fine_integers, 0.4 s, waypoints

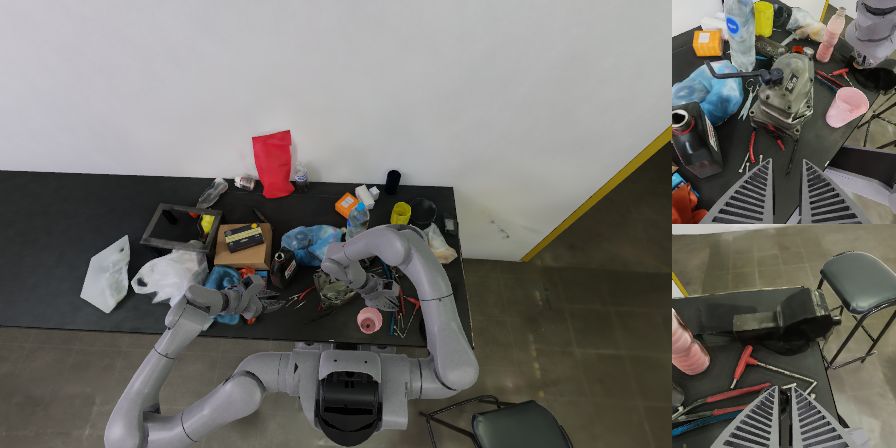R 295 -175 188, -8 -57 -82, -99 15 0, 9. L 258 239 330, 29 -51 -81, -76 -64 12, 26. Camera -97 23 1524, 48 2 -88, 4 -100 0
29511,-17515,18845,17154,-19930,5415,939,25789,23928,33035,24543,-10889,7020,2589

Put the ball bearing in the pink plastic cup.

28343,-15667,16139,18817,-21525,3172,0,25813,23962,33041,24538,-10937,7029,2592
